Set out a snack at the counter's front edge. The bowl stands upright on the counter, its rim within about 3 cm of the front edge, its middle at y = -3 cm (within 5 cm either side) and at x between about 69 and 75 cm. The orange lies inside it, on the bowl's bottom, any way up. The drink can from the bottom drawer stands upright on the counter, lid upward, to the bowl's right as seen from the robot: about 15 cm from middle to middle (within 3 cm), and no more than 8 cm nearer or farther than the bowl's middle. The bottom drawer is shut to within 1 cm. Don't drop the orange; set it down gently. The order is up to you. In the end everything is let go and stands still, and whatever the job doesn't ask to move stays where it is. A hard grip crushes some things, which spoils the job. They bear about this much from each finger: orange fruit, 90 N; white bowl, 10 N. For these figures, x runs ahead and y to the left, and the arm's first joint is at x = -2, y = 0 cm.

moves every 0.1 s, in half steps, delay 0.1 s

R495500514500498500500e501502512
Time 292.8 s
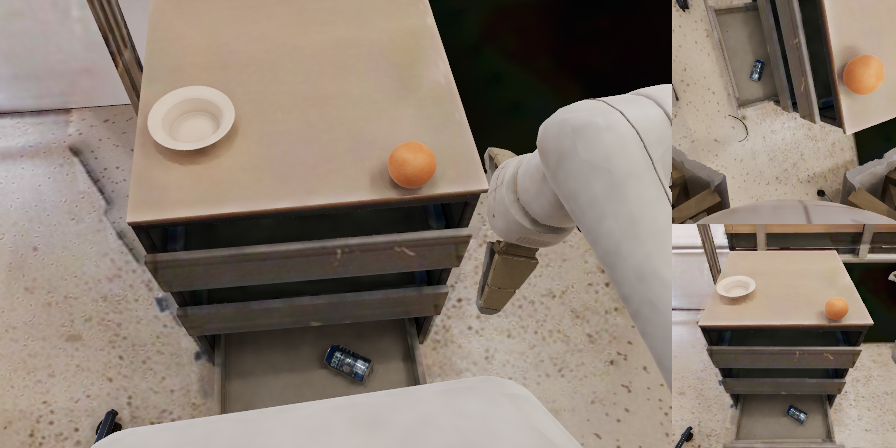C557 R543641340482594530487528405174e560599231

R481502548502490498500e501506550
R459506599505478494500e497516600
R426516646507468491500e486526649
R391528681509462489500e462538687
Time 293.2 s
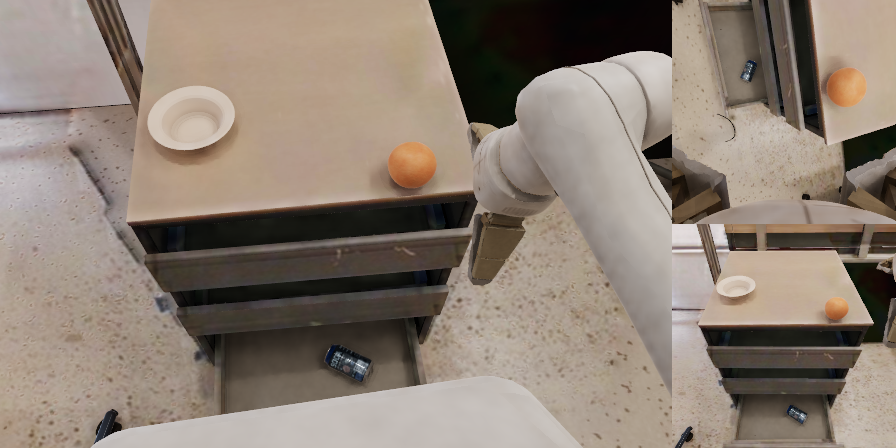C557 R539641353482593532498532405174e558601243

R353542697509458487500e432550709
R316554702510454483500e395564717
R279566692512452479500e360576712
R251574671512454477500e328586689
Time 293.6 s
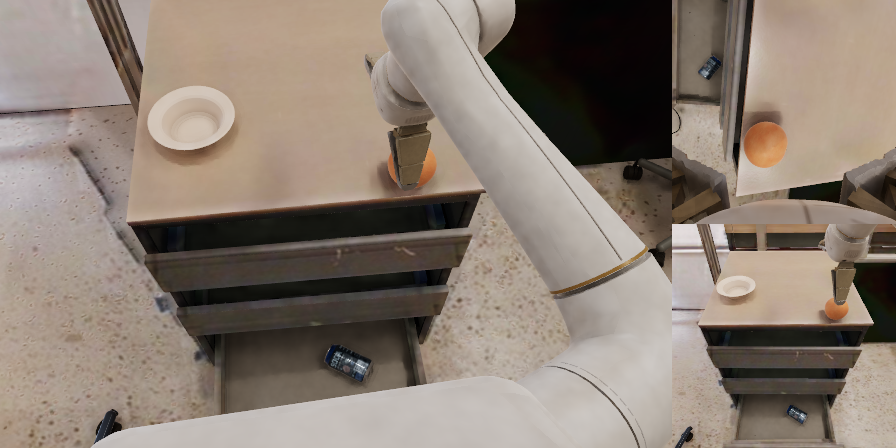C557 R511647392483592535529539412174e544611281

R234578638514456475500e308592659
R233578604514458475500e302594622
R247570567512462477500e309590587
R283558540514470479500e332578557
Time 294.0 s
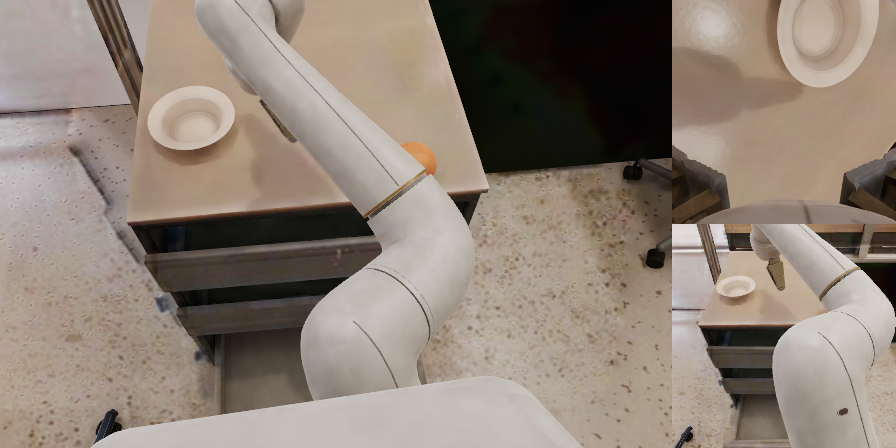C557 R463660419488590541559540430174e510628310

R330546516511476485500e375560530
R395530502505486492500e422538515
R456514500502494496500e465516505
R490504501
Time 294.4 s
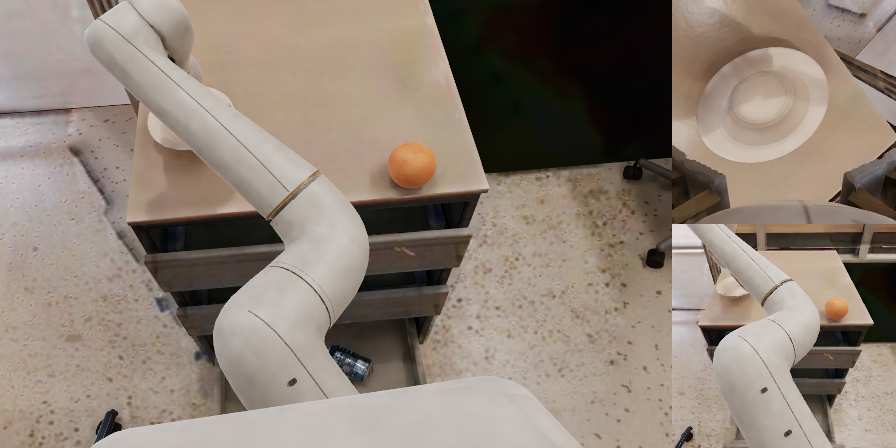C557 R434667423490588546571538441174e487639317

hold
hold
hold
R502508502498492498460
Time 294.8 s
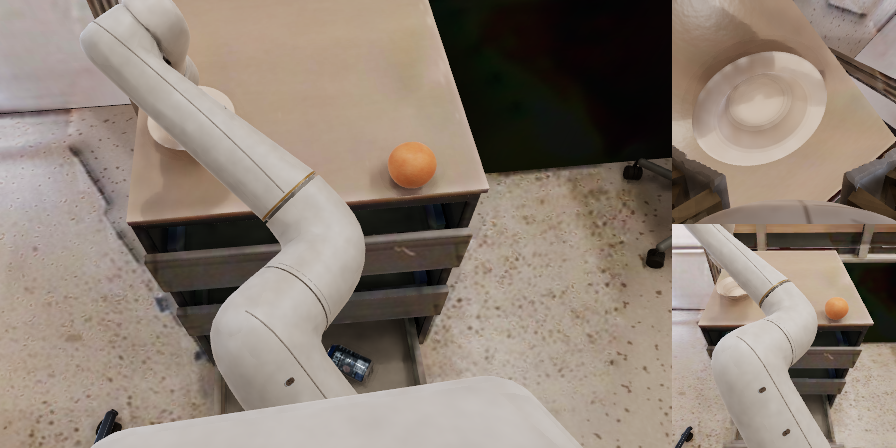C557 R434668423491588546572538442174e486639317

R503518506499484494460
R503526508499482492460
R501528506499480490460
R501528506499478490460
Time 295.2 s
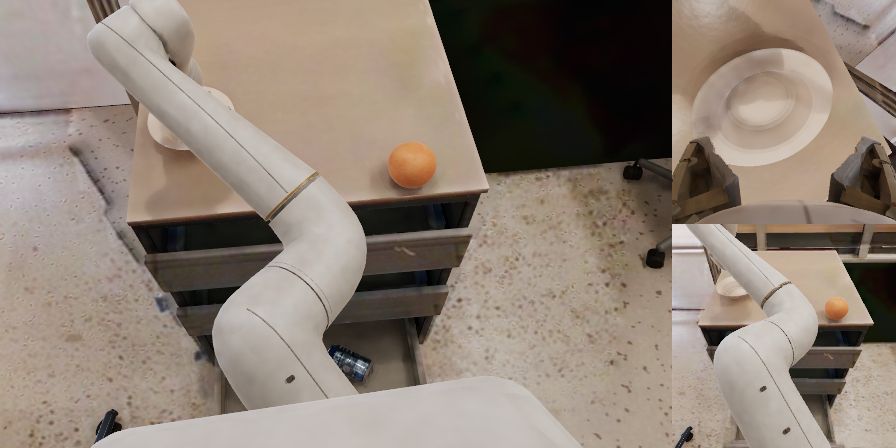C557 R434670424490589545580534450121e487641318

R501530506499478490460
R502532504499476488460e502496498
R502532502499472488460e500494498
R508530505500470484473
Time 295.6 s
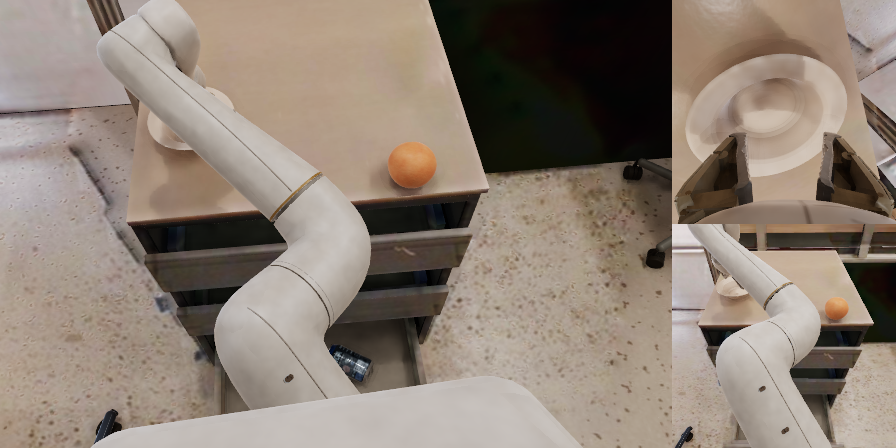C557 R434676425489590542590527466059e488641319

R504530500500466484488
R508534499499468486500
R513532495497472488500
R527512492499486492500
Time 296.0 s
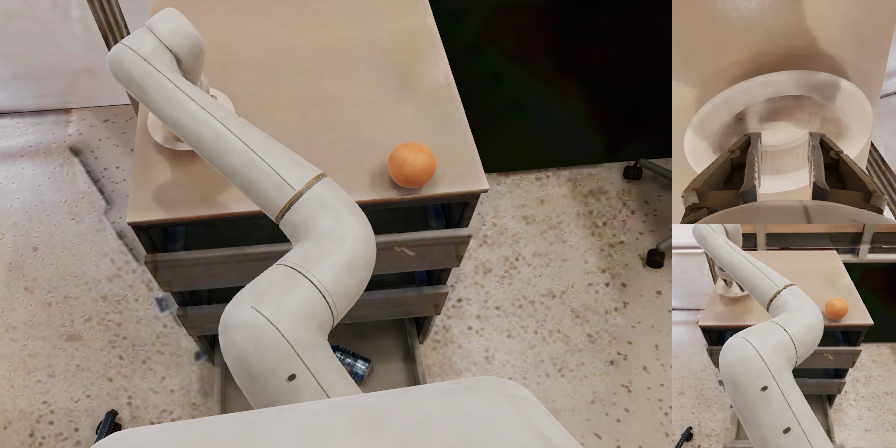C557 R435682425489591539598516488040e490641318

R531504487e532464483
R548496480498500502500e549452474
R560494478
R571494476
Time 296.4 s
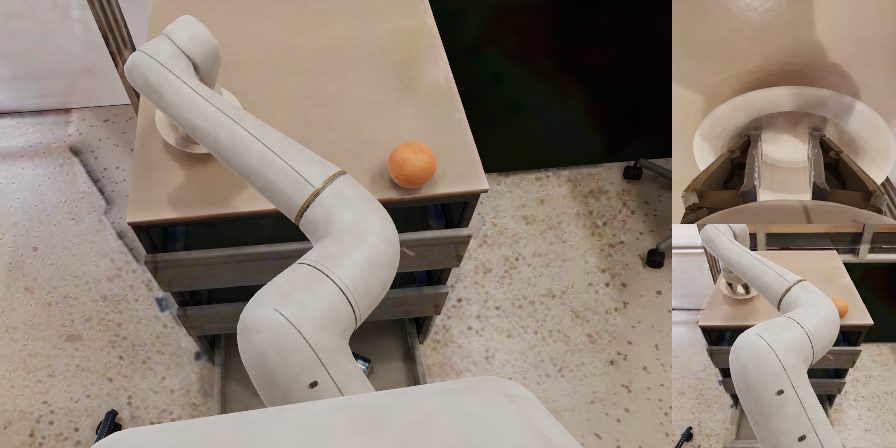C557 R442684422489592537599514493040e497635315

R569494474498502500500
R573494473
R571496474
R573494473498502500500
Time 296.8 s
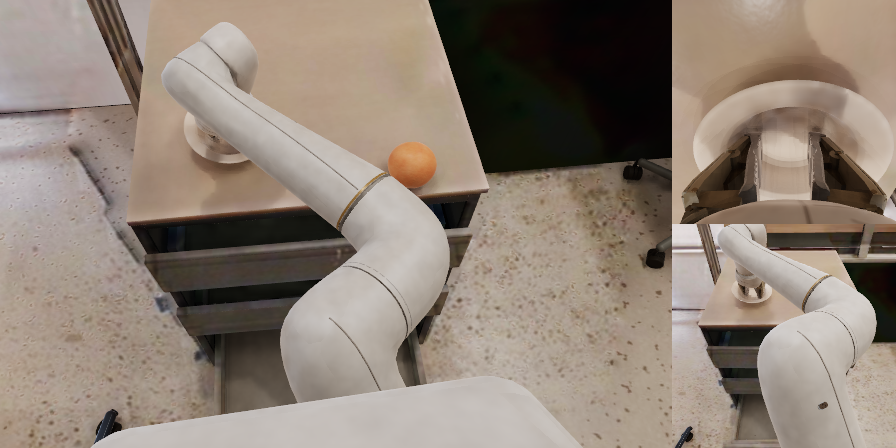C557 R455684417490593536599514492040e509627310

R571494473
R569496472498500502500
R571496473496500502500
R573496475
